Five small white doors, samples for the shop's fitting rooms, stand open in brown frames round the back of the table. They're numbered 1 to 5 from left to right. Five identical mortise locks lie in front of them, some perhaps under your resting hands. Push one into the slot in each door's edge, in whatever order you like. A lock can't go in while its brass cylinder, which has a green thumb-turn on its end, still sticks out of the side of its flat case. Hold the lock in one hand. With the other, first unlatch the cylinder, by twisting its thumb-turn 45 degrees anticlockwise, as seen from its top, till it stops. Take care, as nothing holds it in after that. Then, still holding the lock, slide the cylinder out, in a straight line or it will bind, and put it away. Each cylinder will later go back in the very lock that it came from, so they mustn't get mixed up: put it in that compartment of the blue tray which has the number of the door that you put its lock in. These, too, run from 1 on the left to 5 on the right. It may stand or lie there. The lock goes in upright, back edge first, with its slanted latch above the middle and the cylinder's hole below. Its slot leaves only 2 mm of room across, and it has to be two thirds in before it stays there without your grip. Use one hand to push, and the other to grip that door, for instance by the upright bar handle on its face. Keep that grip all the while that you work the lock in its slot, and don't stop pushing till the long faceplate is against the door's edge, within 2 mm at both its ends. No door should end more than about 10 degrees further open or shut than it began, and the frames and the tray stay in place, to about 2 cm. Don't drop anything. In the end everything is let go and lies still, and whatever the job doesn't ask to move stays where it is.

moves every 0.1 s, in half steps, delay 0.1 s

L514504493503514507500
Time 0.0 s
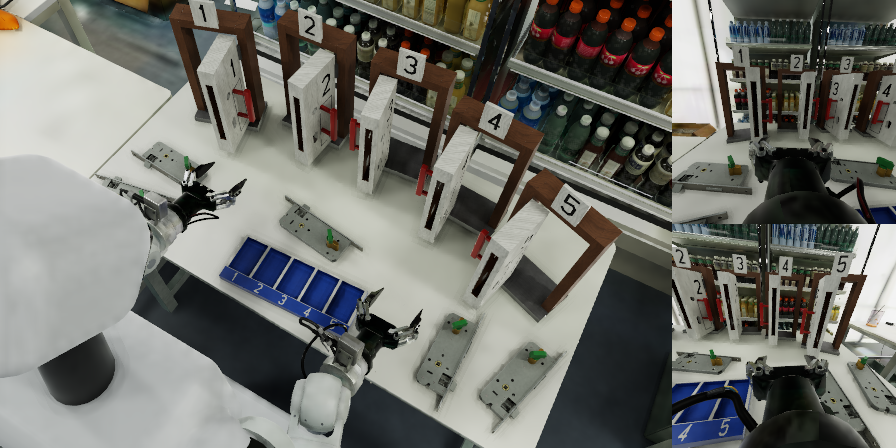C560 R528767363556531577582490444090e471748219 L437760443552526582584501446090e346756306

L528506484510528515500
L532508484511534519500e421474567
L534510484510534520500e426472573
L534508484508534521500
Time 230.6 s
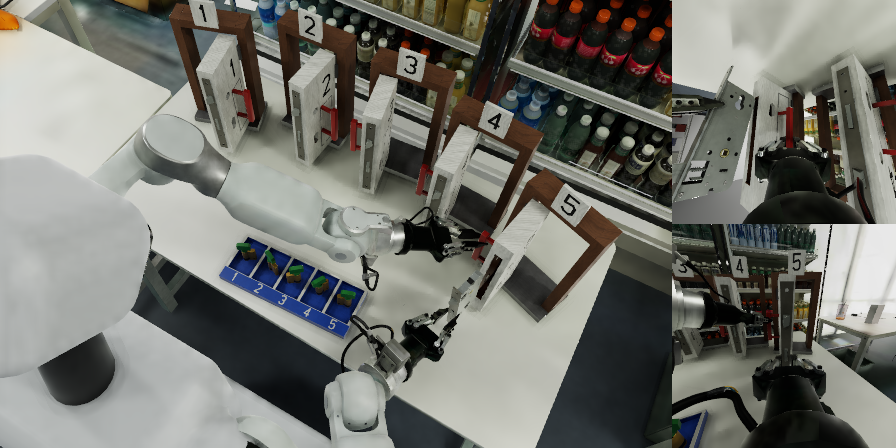C560 R553765355571529565568497427020e512732219 L572756390595529512488499599016e421689397

L499500503500500500505
hold
hold
hold
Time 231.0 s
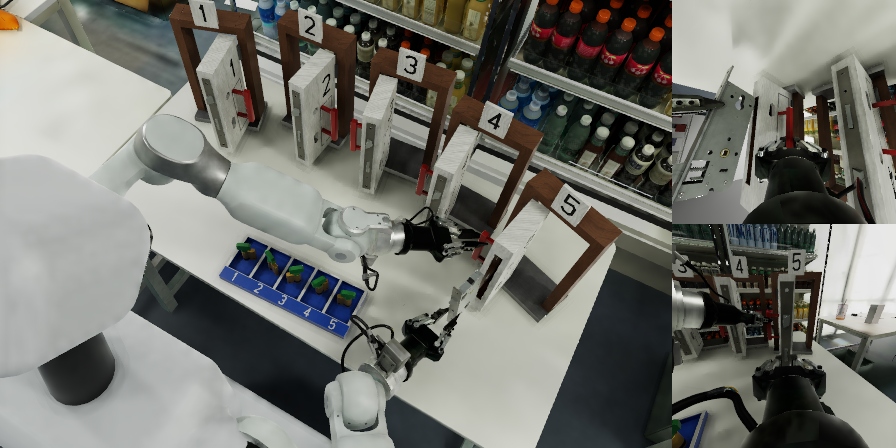C560 R553765355571529565568497427020e512732219 L572756390595529512488499599016e421689397

hold
R504500498500498500490
R506500495
R509500491500498500490
R507500492
R506500495
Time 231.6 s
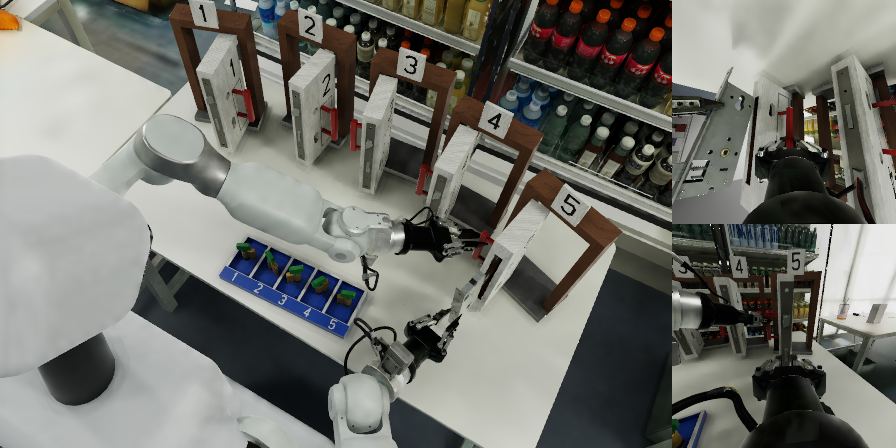C560 R554765355570529566569498428020e513730218 L572756390595529512488499599016e421689397

R504500500
R504500503
R506498504
R504500503
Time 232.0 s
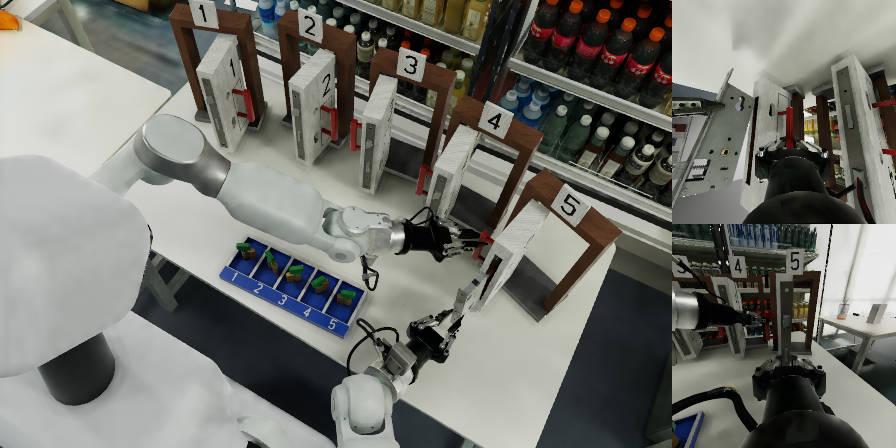C560 R555765355570529566569498428020e513730218 L572756390595529512488499599016e421689397

hold
hold
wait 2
R504500503500498500490
R507500505
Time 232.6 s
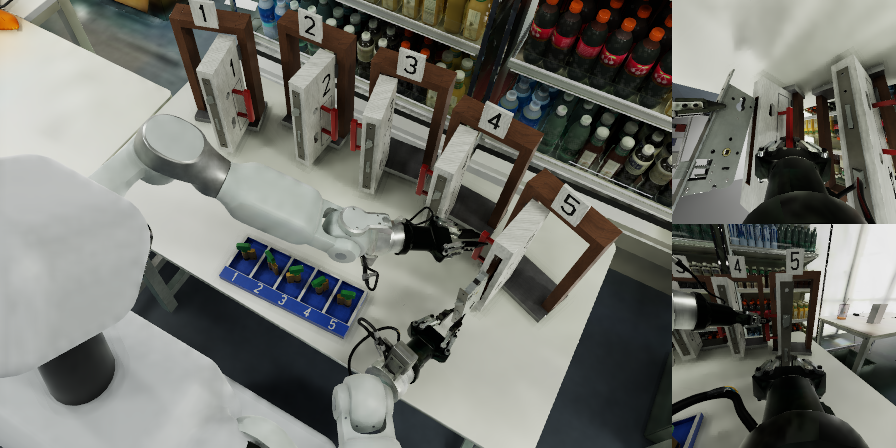C560 R555765355569529566569498428020e513730218 L572756390595529512488499599016e421689397

R512498506
R509498505
R506498504
R506500504
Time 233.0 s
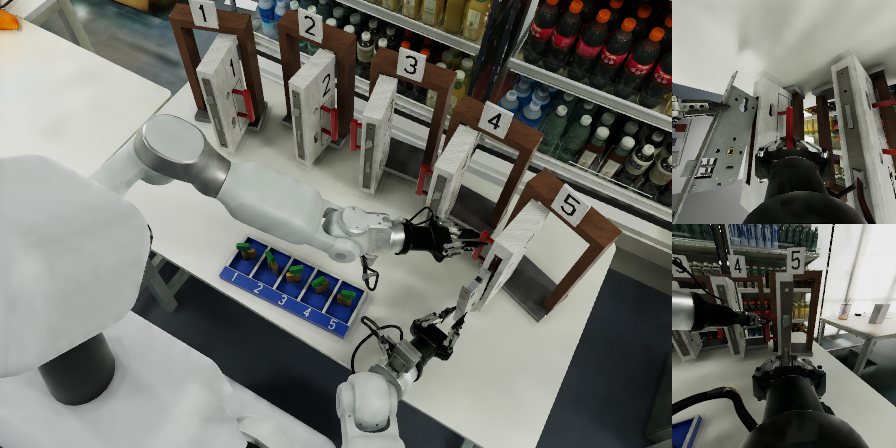C560 R556765356569529566570498428020e514730219 L572756390595529512488499599016e421689397

R508498507498500501490
R511498510497500504490
R509494509
R511494508498500501490
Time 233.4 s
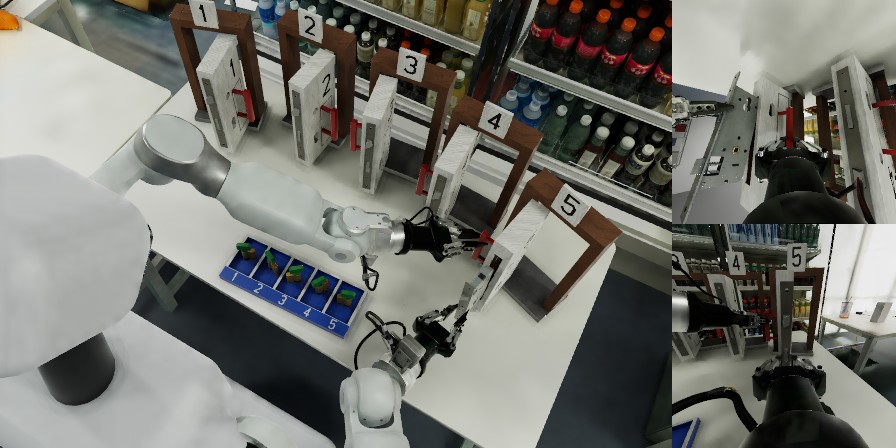C560 R558765358568531566570498429020e515730220 L572756390595529512488499599016e421689397

R511498508495498504490
R511494508
R511490508498500501490
R509496509495500504490
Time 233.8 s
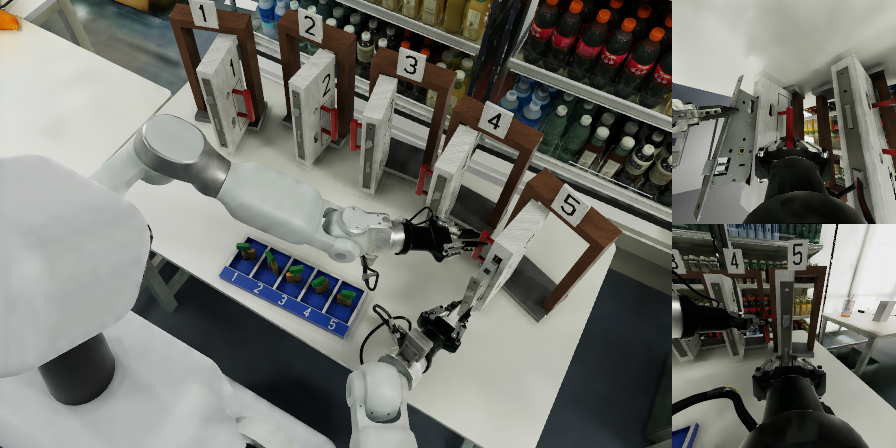C560 R559765359567534566571498429020e516731221 L572756390595529512488499599016e421689397

R511494508
R513492509498500501490
R513496509496500502490
R512494507497500504490
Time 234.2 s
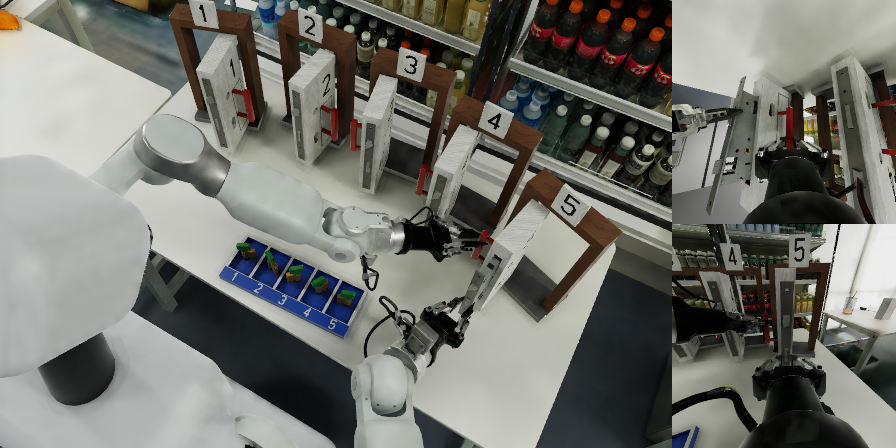C560 R561765361566537565571498430020e517731223 L572756390595529512488499599017e421689398

R512492507497500504490
R513494509496498502490
R511494510496500502490
R512494507
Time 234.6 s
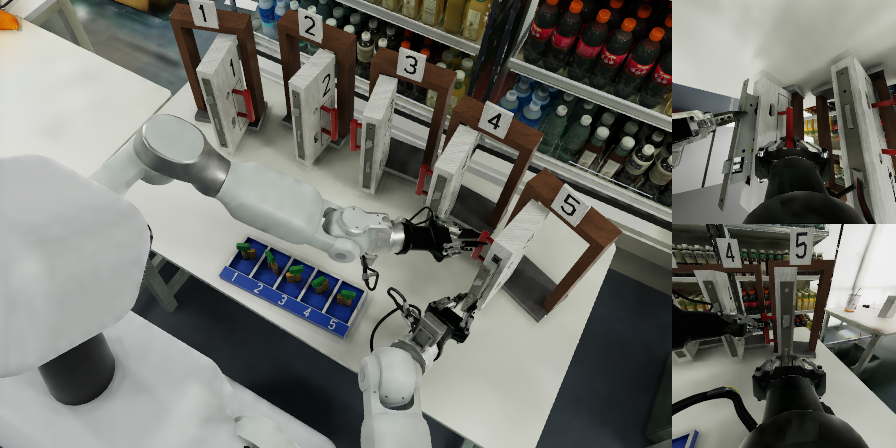C560 R563764363564541565572498430020e519731225 L572756390595529512488499599017e421689398

R511496508499500503490
R510500506
R511496508496500502490
R513494509
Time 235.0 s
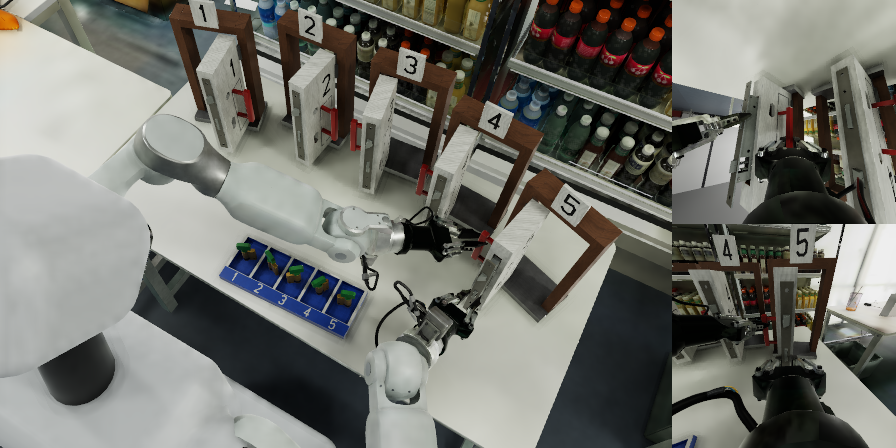C560 R564764364563543564572498431020e520732227 L572756390595529512488499599017e421689398

R513492509498500501490
R506506504
R503510501
R500508500e509492500
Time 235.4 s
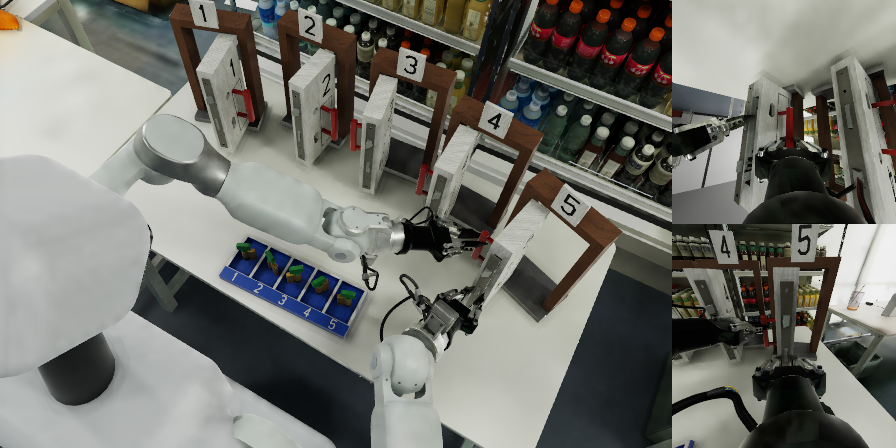C560 R566763366563544564572497431020e521732229 L572756390595529512488499599017e421689398

R499506498e509490500
hold
hold
hold
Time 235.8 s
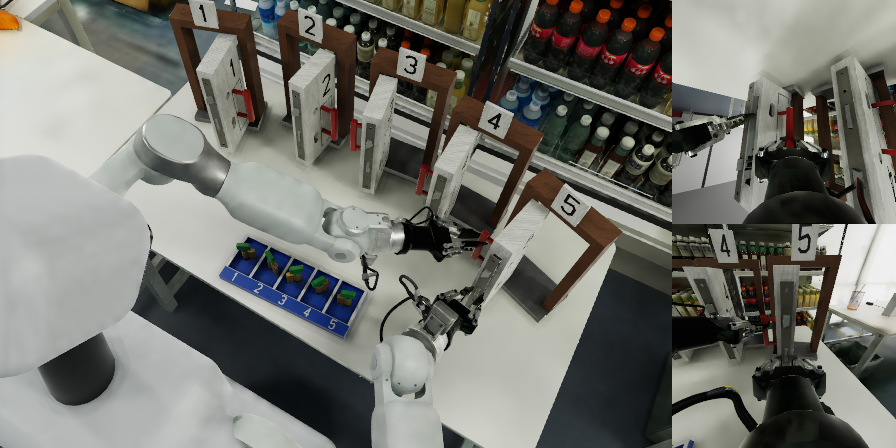C560 R566764366563544564572498431020e522731229 L572756390595529512488499599017e421689398

R502504499
R502504499
R501504497500500500538
R499504498500500500538
R497508499498500501532
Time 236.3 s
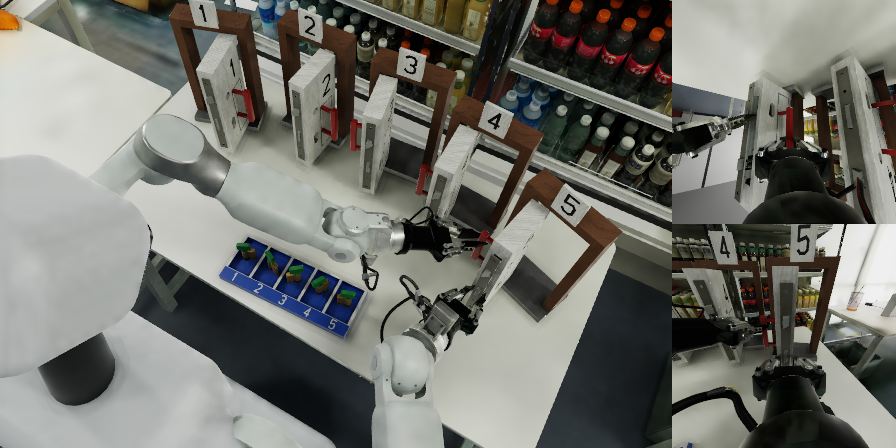C560 R567764366563543564572498431033e522731229 L572756390595529512488499599017e421689398

R497508499499500503513
R497506499
R499504498
hold
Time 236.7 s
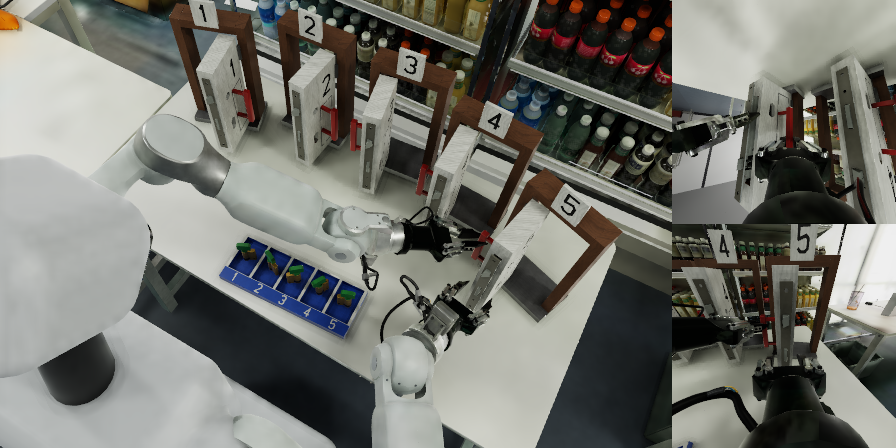C560 R566764366563544564572498431056e522731229 L572756390595529512488499599017e421689398

hold
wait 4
R518498520510500489500
R538496542521502479500
R541508544523504478500
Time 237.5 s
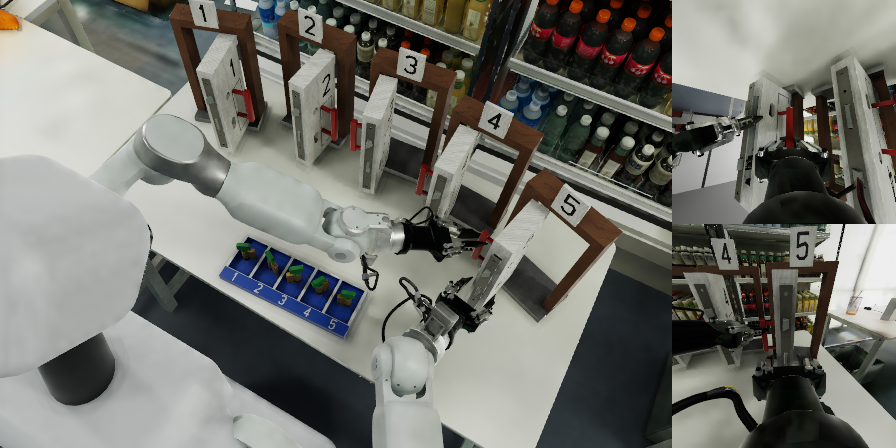C560 R569763369565536566572498430056e521733230 L572756390595529512488499599017e421689398

R537506540519502480500
R527506529513502485500
R525504524510502489500
R520502524509500491500
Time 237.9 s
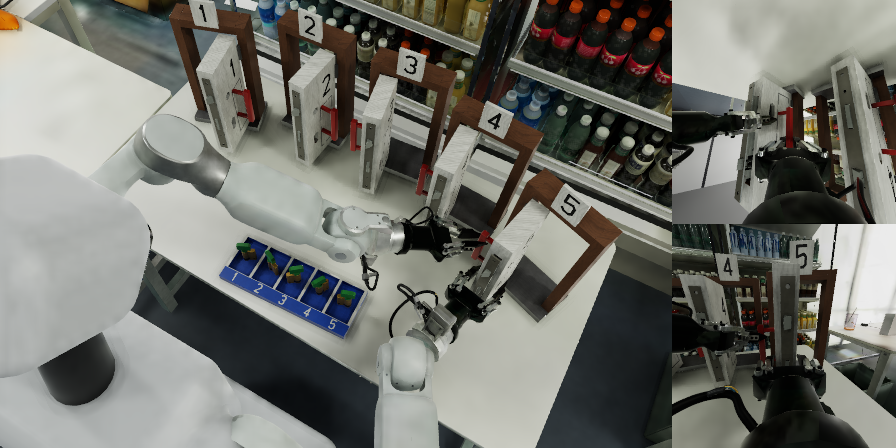C560 R576763376570518569570498429056e519739236 L572756390595529512488499599017e421689398

R518504518506500495500
R513502514
R511500513
R507498510
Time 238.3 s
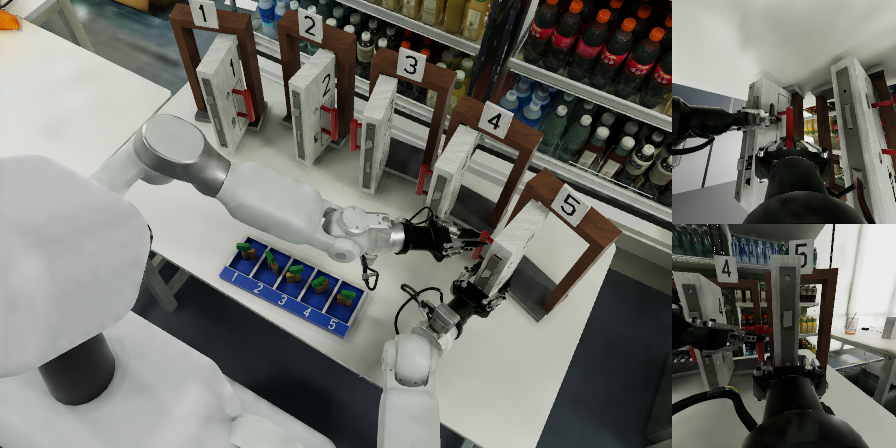C560 R579764379571513569570499429056e518741239 L572756390595529512488499599017e421689398

R507500510
R508502512
R507502510
R506500508
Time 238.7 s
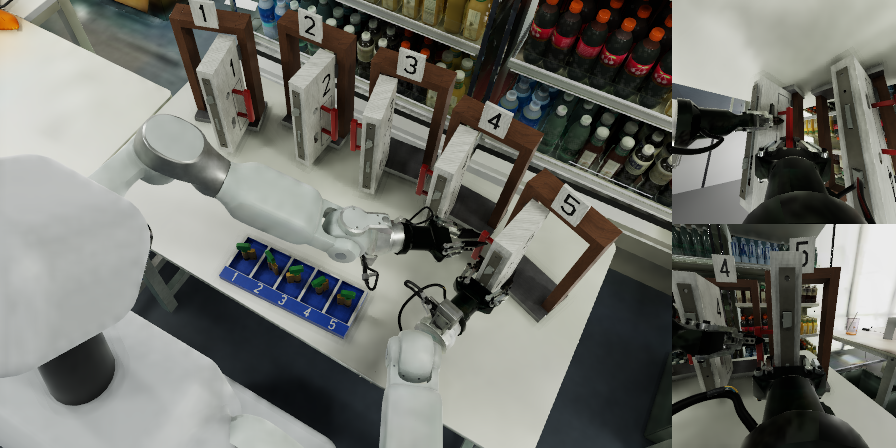C560 R581764381571513569570499429056e519742241 L572756390595529512488499599017e421689398

R506500508
R503500507
R502502504
hold
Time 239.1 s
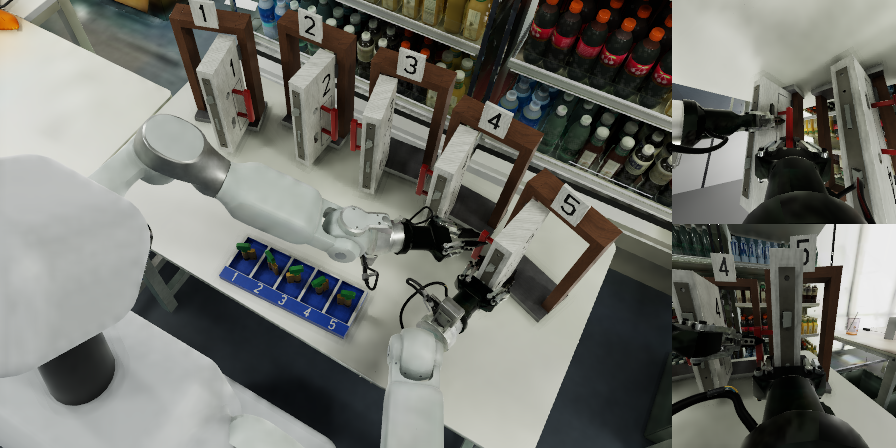C560 R581764382571513569570499429056e519742242 L572756390595529512488499599017e421689398

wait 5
R499500498
R495500494
R485500483496500502500
R478496477495500503500
R468494466492500506500 L500500500500500500514
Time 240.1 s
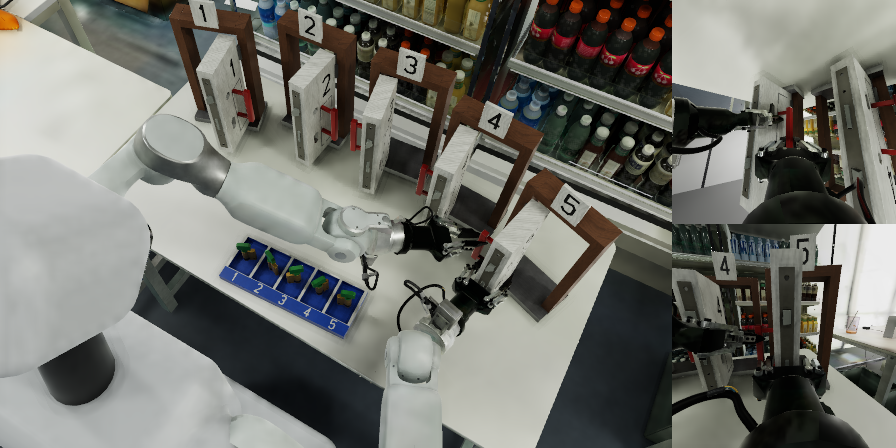C560 R579765380571515569570498429056e519741240 L572756390595529512488499599017e421689398

R460496459491500509500
R451494453492500506500
R447494450492500506500 L501500497500500500495
R448498452492498506500 L501500497500500500504
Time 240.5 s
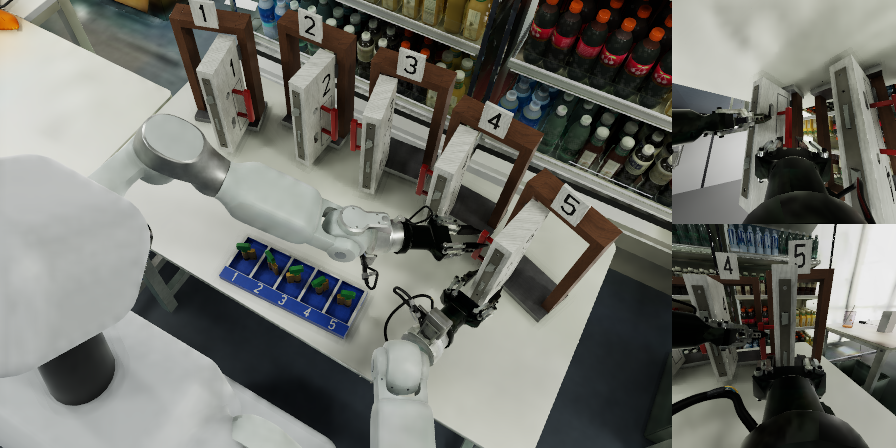C560 R571764371570523567570498428056e518737232 L572756391595529512488498599028e421689398

R452494456495498504500 L501500497500500500505
R460484448498500501534e487472451 L488496494500500500506
R466470443500500500534e488462443 L477492493
R470464441500500500524 L469490495
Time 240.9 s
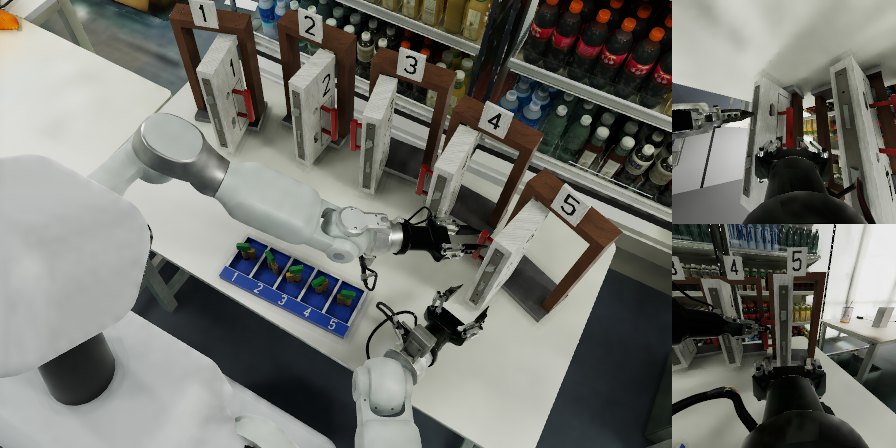C560 R563762361569527567570498429074e517731223 L571756390595529512487499599032e420688398

R470464441500500500507 L460488495
R469466440 L451484490
R469466440 L445482491
R467466440 L442474490500502500540
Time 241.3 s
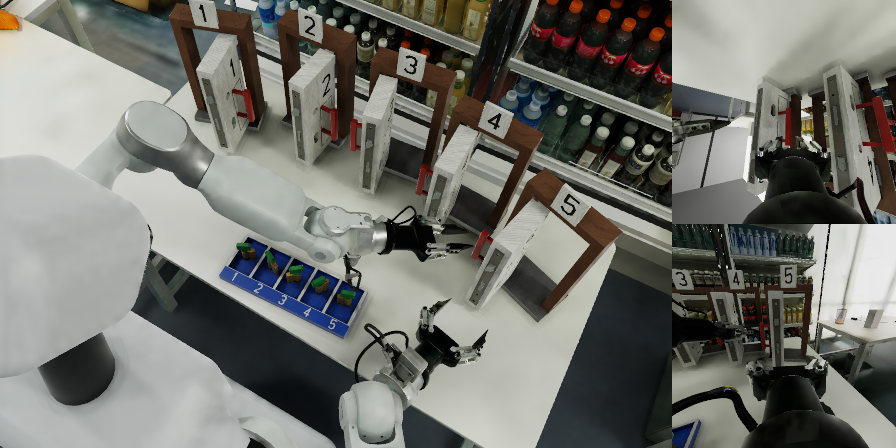C560 R557756349569527567570498428089e516720212 L562753389595529513487499599032e413685402

R468468442 L442470490500502500540
R470472448 L446466490500500500540
R480480463e475462466 L464478491500500500528
R490490485e483486484 L471482490500502500517
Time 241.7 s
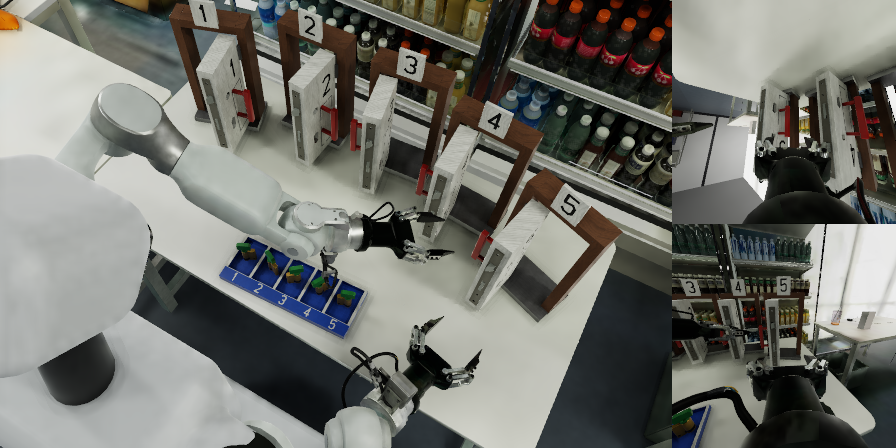C560 R552750338569527567570498428089e514708203 L552748388595529513487499599078e405680406

R496496497 L471482494502502499508
L471482499
L477486498
L481488498
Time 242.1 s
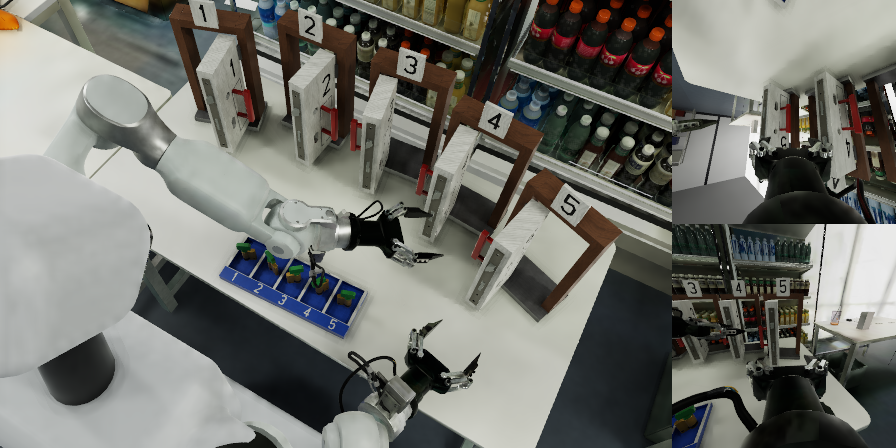C560 R551749337569527567570498428089e512706201 L546745387595529512488498599089e400677408

L486490498
L486492498
L487492500
L487490500
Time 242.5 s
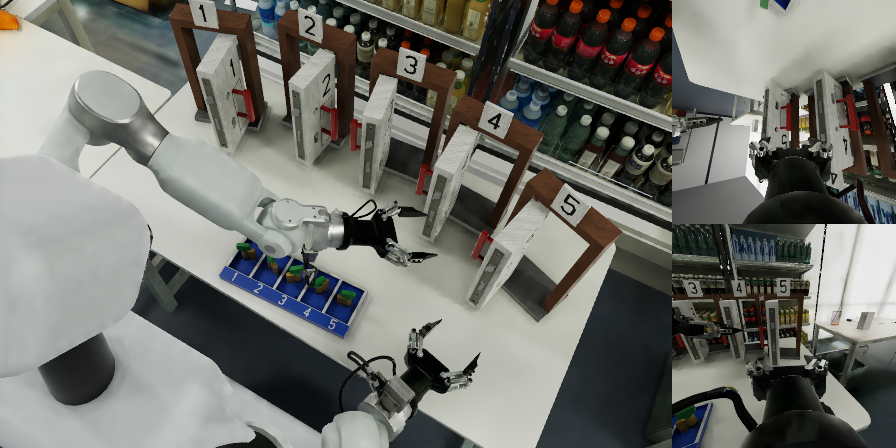C560 R551749337569527567570498429089e512706201 L543743386595528512488498599089e397675408

L487492502
L492496502
hold
hold
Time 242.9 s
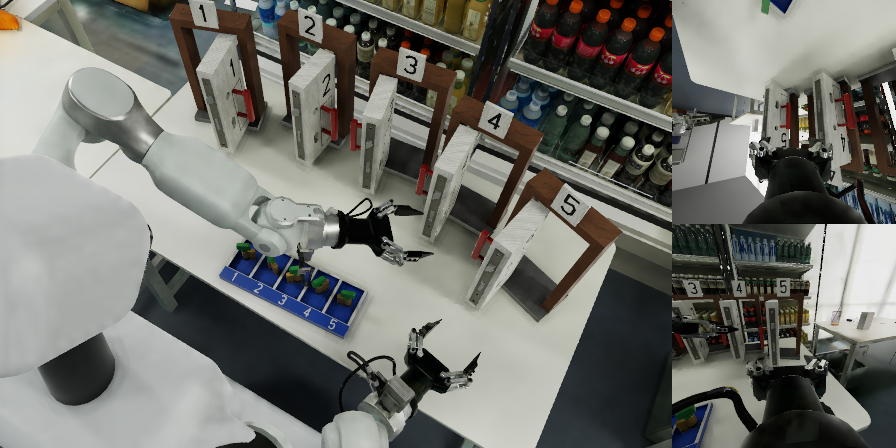C560 R551749337569527567570498429089e512706202 L541742386595528512488498599089e396674409

hold
hold
hold
hold
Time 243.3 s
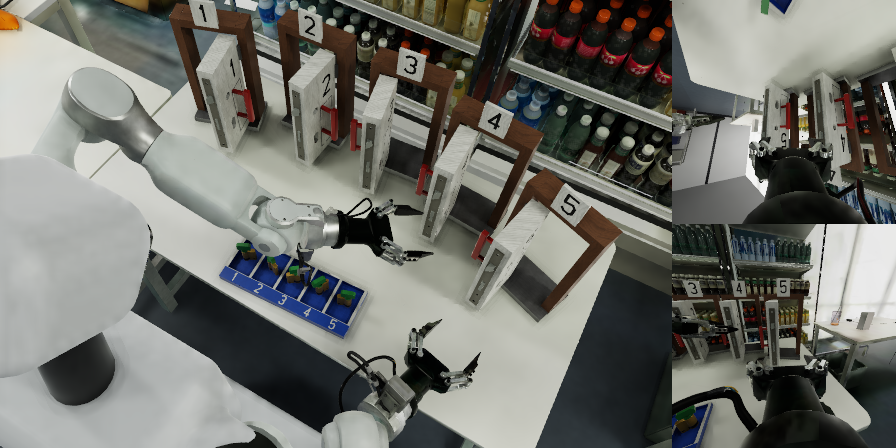C560 R551749337569527567570498429089e512706202 L541742386595528512488498599089e395674409

hold
hold
hold
hold
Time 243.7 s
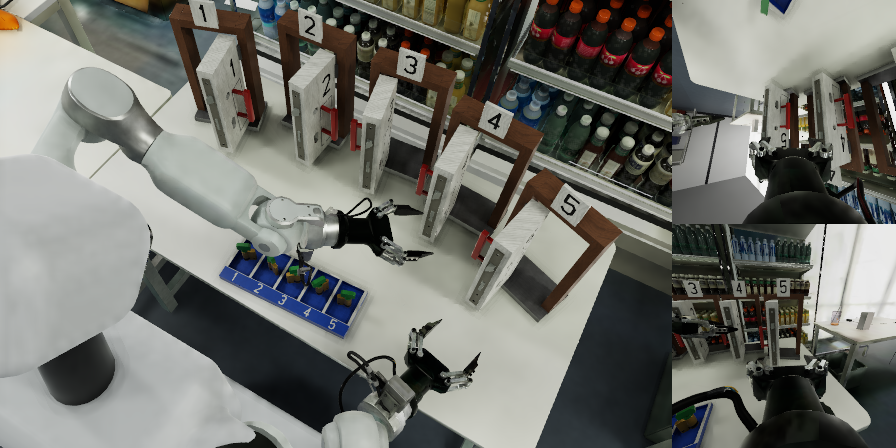C560 R551749337569527567570498429089e512706202 L541742386595528512488498599089e395674409

hold
hold
hold
hold
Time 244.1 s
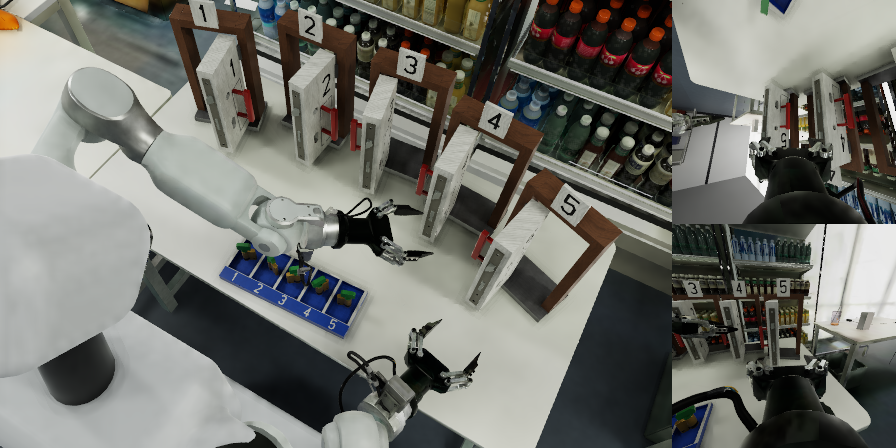C560 R551749337569527567570498429089e512706202 L541742386595528512488498599089e395674409

done
